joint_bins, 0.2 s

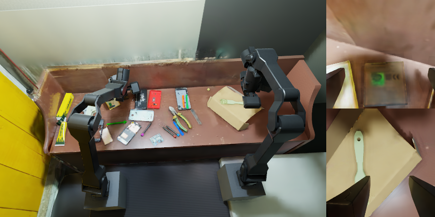R joints -3 102 92 -83 10 99, 312 -356 159, -6 -17 -98, -98 20 2, 41. L joints -14 117 75 -14 -18 -24, 487 240 42, 59 17 -79, 26 -97 -1, 86. Camera -138 41 854, 52 -2 -85, -7 -100 -2

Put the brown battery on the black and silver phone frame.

128 128 128 128 128 128 119 128 128 128 128 129 128 255
